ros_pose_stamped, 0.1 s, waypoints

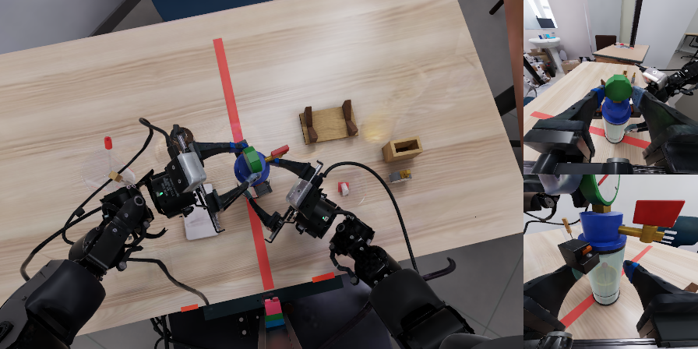R 293 -9 92, 72 69 -5, 69 -72 1, 60. L 297 -2 185, 21 -98 -5, -98 -20 -1, 42. Camera 148 15 779, 21 -5 -98, -21 -98 1
right_pose: {position: {x: 0.2930, y: -0.0092, z: 0.0919}, orientation: {x: -0.673, y: -0.272, z: -0.639, w: 0.255}}
right_gripper: {position: 0.0598}
left_pose: {position: {x: 0.2971, y: -0.0018, z: 0.1850}, orientation: {x: 0.559, y: -0.460, z: 0.538, w: 0.431}}
left_gripper: {position: 0.0417}

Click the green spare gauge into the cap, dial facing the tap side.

right_pose: {position: {x: 0.2930, y: -0.0092, z: 0.0919}, orientation: {x: -0.672, y: -0.270, z: -0.639, w: 0.258}}
right_gripper: {position: 0.0195}
left_pose: {position: {x: 0.2955, y: 0.0001, z: 0.1754}, orientation: {x: 0.562, y: -0.462, z: 0.534, w: 0.430}}
left_gripper: {position: 0.0000}
